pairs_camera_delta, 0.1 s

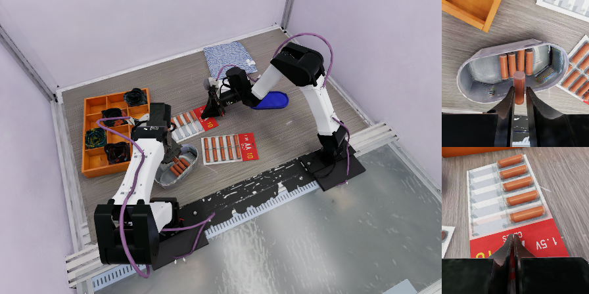R -72 -128 1069, -93 37 7, -26 -76 60, 0. L -164 30 878, -14 10 98, 72 -67 18, 13. Camera 873, 0 -51 -86

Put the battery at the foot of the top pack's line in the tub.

R: position x=+13 y=+19 z=+19 rotation rx=-3.0 ry=+4.5 rz=-1.8 | L: position x=-3 y=+36 z=+42 rotation rx=-12.6 ry=-2.3 rz=-1.1 grip=-13
